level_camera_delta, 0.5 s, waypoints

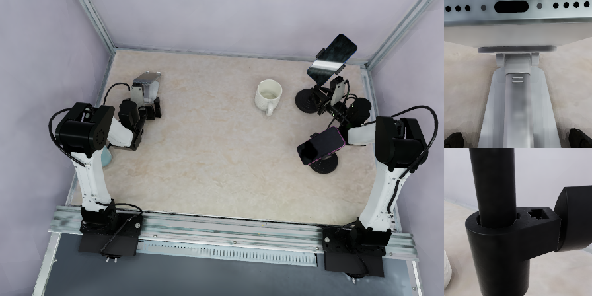R 369 800 559, -59 4 80, 80 1 59, 16. L -303 871 555, 6 36 93, 100 0 -7, 91. Camera 883, 1 93 37, 100 -1 0

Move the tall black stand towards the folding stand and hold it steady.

R500467501504500500484 L497471466497501501501
